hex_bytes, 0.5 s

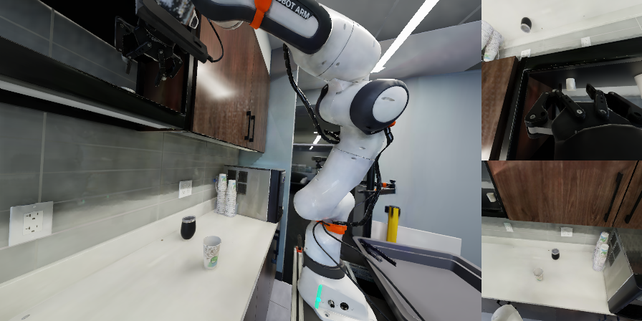R -290 -209 378, -61 62 49, -63 -1 -78, 64. Camera 505, 0 1 100, 100 -8 0

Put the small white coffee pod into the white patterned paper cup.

76083F87480080080046A
